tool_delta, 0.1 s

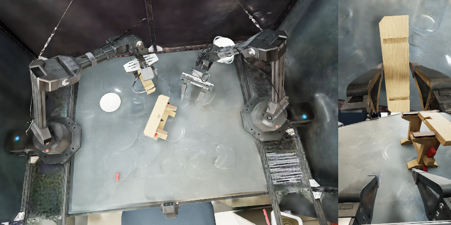R 76 859 338, -40 31 -86, -91 -1 42, 54. L -129 864 467, 5 98 -19, -91 -4 -42, 45. Camera 923, -1 95 31, 100 2 0

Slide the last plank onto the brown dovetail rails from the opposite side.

R500500500500500500500 L514526469498492500455
